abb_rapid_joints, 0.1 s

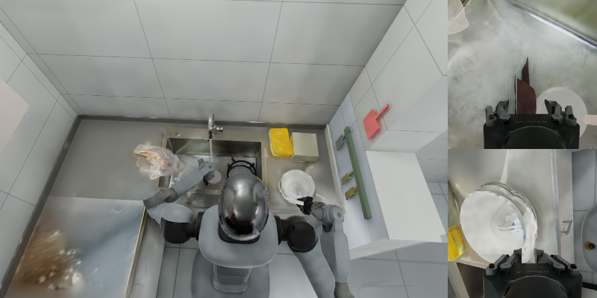R joints -124 59 77 141 159 2 69, 237 -338 305, 46 21 -86, -89 16 -43, 22. L joints 41 -57 27 -78 -109 12 -66, 481 220 16, 27 15 -95, 51 -86 0, 67. Camera -199 40 1590, 50 3 -86, 5 -100 0
T_ROB_R: MoveAbsJ [-124.3,59.0,77.1,140.9,158.9,2.0,69.3], vmax, fine, tool0;
T_ROB_R: g_MoveTo 21.9;
T_ROB_L: MoveAbsJ [41.3,-56.9,26.8,-78.3,-109.2,11.8,-66.2], vmax, fine, tool0;
T_ROB_L: g_MoveTo 67.0;

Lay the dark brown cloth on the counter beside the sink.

T_ROB_R: g_MoveTo 21.2;
T_ROB_L: MoveAbsJ [41.5,-56.9,26.8,-78.2,-109.2,11.7,-66.2], vmax, fine, tool0;
T_ROB_L: g_MoveTo 68.0;
